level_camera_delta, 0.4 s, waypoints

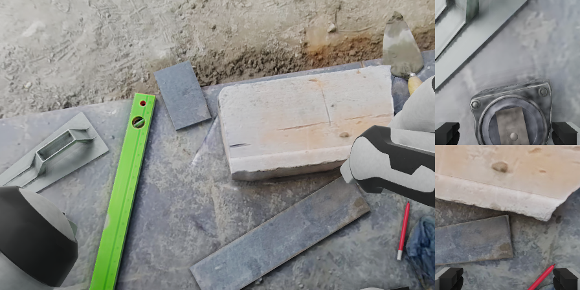R 318 924 233, -8 98 -18, 94 14 32, 78. L -376 1014 138, 0 100 1, 98 0 -22, 78. Camera 1059, 0 96 30, 100 0 0

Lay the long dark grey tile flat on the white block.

R500500500500500500500 L653469536485532517501
